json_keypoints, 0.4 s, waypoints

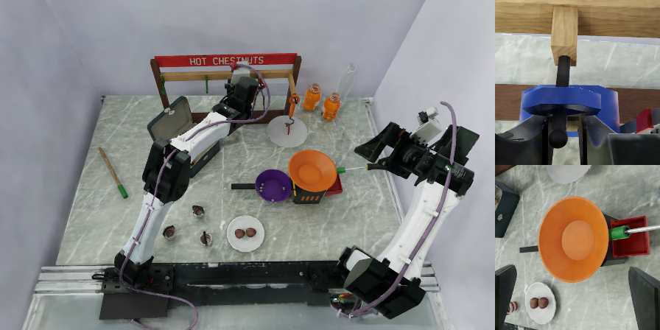R 247 -340 308, 80 28 -54, -6 -85 -52, 88. L 578 14 182, 94 7 -34, 8 -100 0, 16. Camera -175 17 953, 52 -4 -85, -2 -100 3
{"right": {"points": [151.2, -372.9, 372.1, 249.8, -293.8, 335.8, 243.9, -385.5, 279.6]}, "left": {"points": [465.0, 4.9, 222.8, 579.0, -4.2, 182.2, 576.2, 31.6, 182.2]}}

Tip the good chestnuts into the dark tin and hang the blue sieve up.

{"right": {"points": [151.2, -372.8, 372.1, 249.8, -293.3, 336.1, 243.8, -385.5, 279.4]}, "left": {"points": [474.7, 7.8, 222.4, 587.7, 4.2, 180.8, 586.6, 24.2, 181.0]}}
